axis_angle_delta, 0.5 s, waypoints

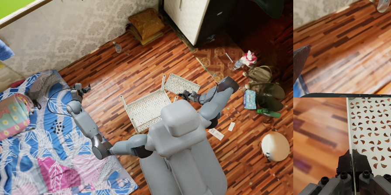R 357 -267 56, 59 50 -63, 65 -76 0, 3. L 661 456 378, 75 -30 -59, -37 -93 -1, 101. Camera -99 204 2017, 27 -10 -96, -39 -92 -2

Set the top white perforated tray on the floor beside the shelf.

right position: 0.0 0.1 -2.4; rotation: 0.61 -0.69 -0.39 0.1; gripper: 0.0
